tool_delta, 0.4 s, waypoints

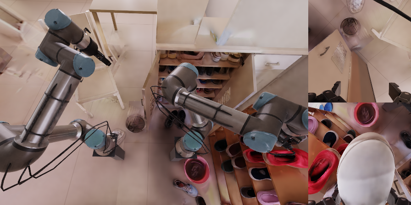R 605 646 193, 34 93 15, -61 9 79, 79. L -271 560 587, 23 92 32, -72 -6 69, 88. Camera 860, 2 87 48, 100 -2 0

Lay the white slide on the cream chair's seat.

R494670468479507454460 L436450478517502542500
